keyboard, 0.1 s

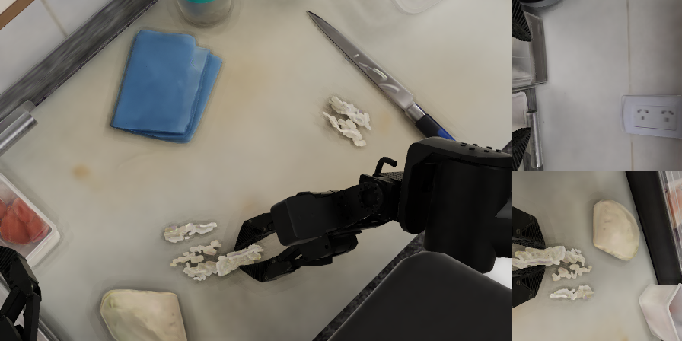R -14 1031 116, -68 71 -20, -28 0 96, 21. L -357 870 97, -57 24 78, 81 1 59, 95. Camera 1065, 0 98 22, 100 0 0

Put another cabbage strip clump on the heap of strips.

R> d11 r12 w6 e2 z11
